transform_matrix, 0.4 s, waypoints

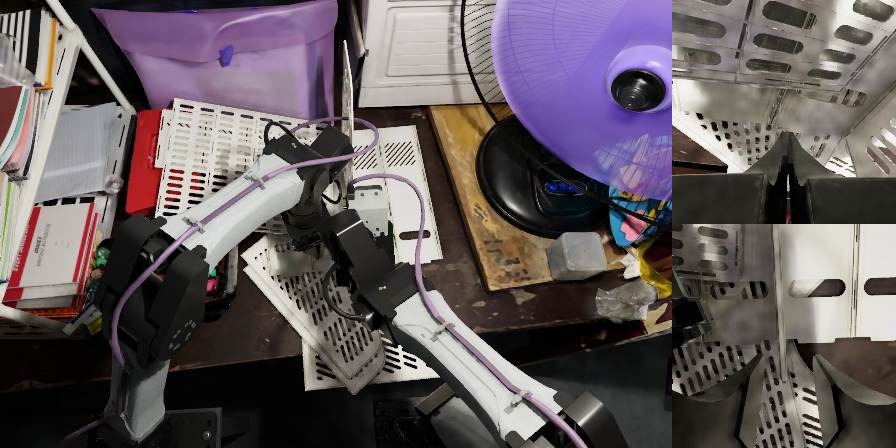R 261 -120 76, 63 -1 -78, 2 -100 2, 40. L 291 -41 48, -1 -1 -100, 35 -94 0, 0. Camera 29 -64 821, 37 -2 -93, -5 -100 0
right matrix: 0.776 0.020 0.631 0.261 0.031 -1.000 -0.007 -0.120 0.630 0.024 -0.776 0.076; gripper: 0.040
left matrix: 0.935 0.354 -0.014 0.291 0.354 -0.935 -0.006 -0.041 -0.015 0.001 -1.000 0.048; gripper: 0.000

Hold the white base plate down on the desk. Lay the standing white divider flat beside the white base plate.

right matrix: 0.763 0.052 0.645 0.287 0.041 -0.999 0.031 -0.115 0.646 0.003 -0.764 0.056
left matrix: 0.934 0.356 -0.021 0.296 0.356 -0.935 -0.001 -0.046 -0.020 -0.007 -1.000 0.017
